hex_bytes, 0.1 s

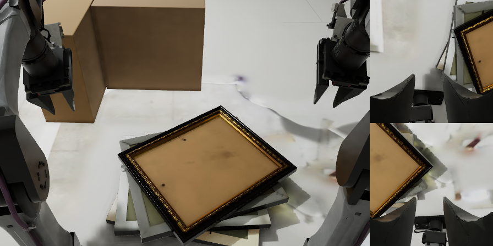R 294 419 532, -1 92 39, 98 8 -16, 37. L -248 434 520, 3 92 39, 98 -11 17, 37. Camera 698, 1 68 73, 100 -1 0

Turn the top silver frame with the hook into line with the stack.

7FB8078CB7C678B940EB37B1809894843795653EB2
